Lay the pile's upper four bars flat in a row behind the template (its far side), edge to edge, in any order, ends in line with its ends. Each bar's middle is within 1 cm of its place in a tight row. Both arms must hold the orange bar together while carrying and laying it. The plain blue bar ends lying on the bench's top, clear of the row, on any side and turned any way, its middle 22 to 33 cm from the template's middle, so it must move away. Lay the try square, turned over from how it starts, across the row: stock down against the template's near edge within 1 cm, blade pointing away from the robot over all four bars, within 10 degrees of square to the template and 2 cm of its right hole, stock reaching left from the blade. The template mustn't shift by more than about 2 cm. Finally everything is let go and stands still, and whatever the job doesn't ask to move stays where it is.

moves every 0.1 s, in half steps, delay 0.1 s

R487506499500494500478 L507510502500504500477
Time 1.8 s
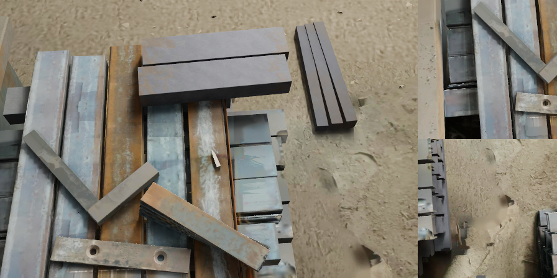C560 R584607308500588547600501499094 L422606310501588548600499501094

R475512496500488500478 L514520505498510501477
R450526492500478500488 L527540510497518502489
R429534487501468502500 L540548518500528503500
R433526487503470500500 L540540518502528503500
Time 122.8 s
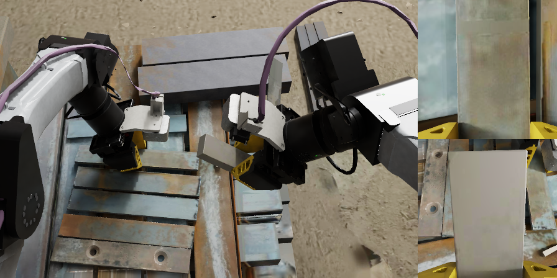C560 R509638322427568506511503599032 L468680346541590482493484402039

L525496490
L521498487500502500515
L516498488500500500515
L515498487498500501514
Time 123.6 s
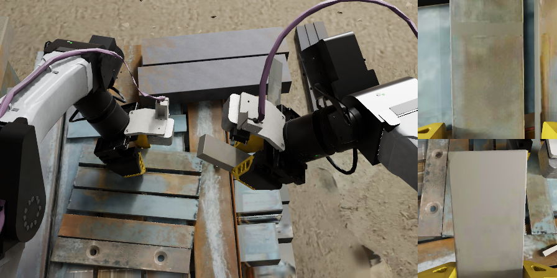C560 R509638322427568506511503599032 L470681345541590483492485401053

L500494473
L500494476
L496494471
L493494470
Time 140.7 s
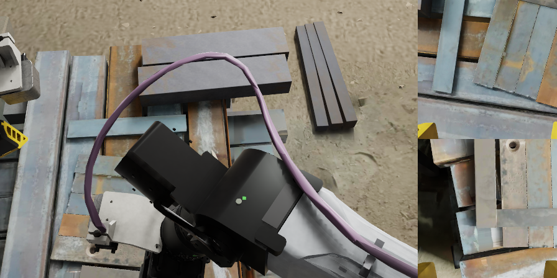C560 R484636289458591505511500599060 L436627333547586519521510403063

R506506495
hold
hold
hold
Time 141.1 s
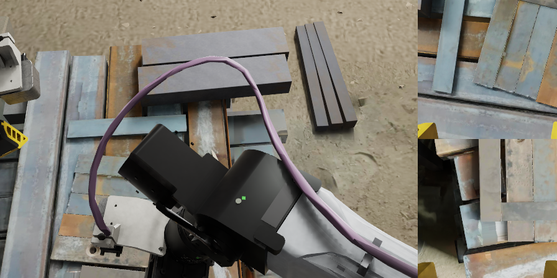C560 R485637288459591503511502599060 L436627333547586519521510403063

hold
R491514501
R482528503503500500500
R468552506
R455574510505500496500
R447580512508500497500
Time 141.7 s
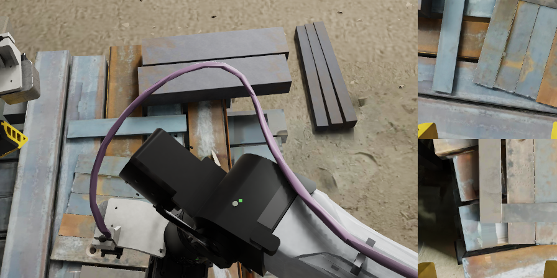C560 R484640288459591503510502599060 L436627333547586519521510403063

R442586512508502497500
R443584517509504499500
R441582521510506500500
R453562517510506500500
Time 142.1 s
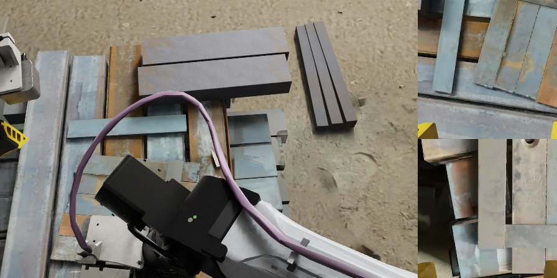C560 R477653289462592503508500600060 L436627333547586519521510403063

R456566515509506499500
R456570515509506496500
R455582516508506494500
R464586512506506491500
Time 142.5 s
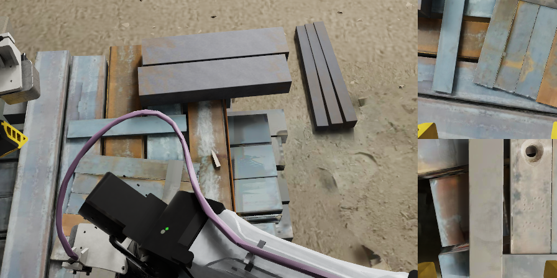C560 R471663290463593505509498600060 L436627333547586519521510403063

R471572511507506492500
R475554513508506494500
R477536512508504497500
R482532513506504495500
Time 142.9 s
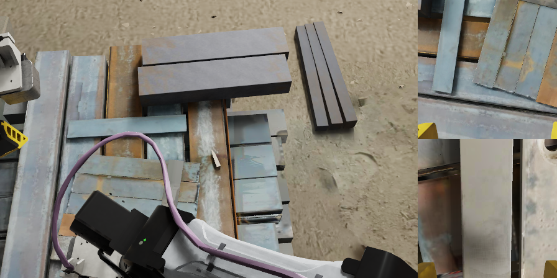C560 R469674290468595505509497600060 L436627333547586519521510403063

R483528515505504496500
R483522515506504498500
R486518518506504498500
R489512523506504498500
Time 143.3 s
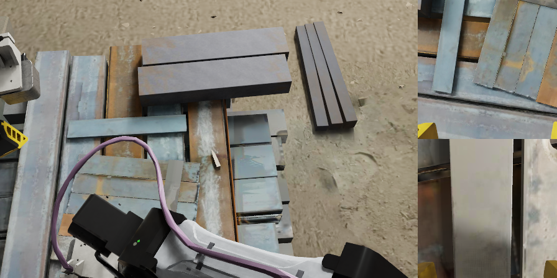C560 R468677291470595506509497600060 L436627333547586519521510403063

R488510521504504499500
R491508521
R495510524
R496510522
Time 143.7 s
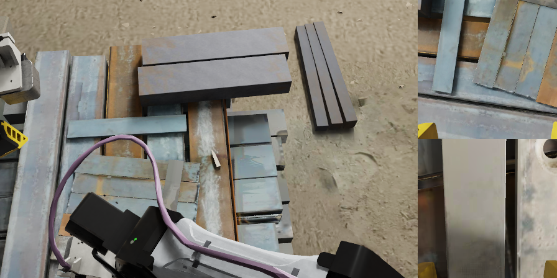C560 R467677292470595507510496599060 L436627333547586519521510403063

R499512518
R498512514
R498512514
R498512514
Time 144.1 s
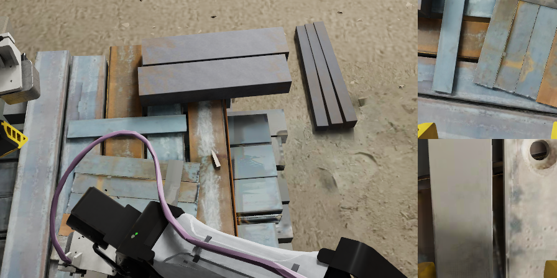C560 R467677294470595507510496599060 L436627333547586519521510403063

R498512514
R498512514
R499510513
R500506510
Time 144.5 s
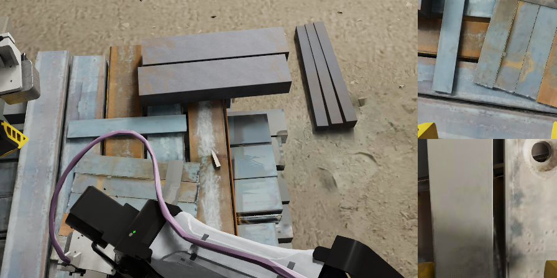C560 R467678294470595506510497599060 L436627333547586519521510403063

R500502510
R499500508
R499500508
R500500510
R499500508
R499500508
R499500508
R500500510
R499500508
R499500508
R499500508
R499500508
R499500508
R500500507
R499500506
